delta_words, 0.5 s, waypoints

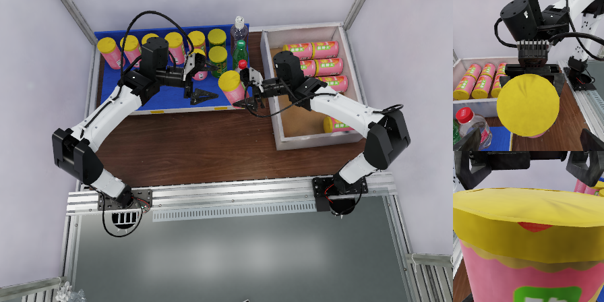R 21 781 459, -94 34 0, 0 0 100, 69. L -46 710 460, 97 25 1, 1 1 -100, 92. Camera 1031, -1 95 32, 100 1 0

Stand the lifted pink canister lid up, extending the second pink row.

R right 1 up 4 near 1 tipaway 0 close 11 L right 2 down 2 tipaway 0 open 1
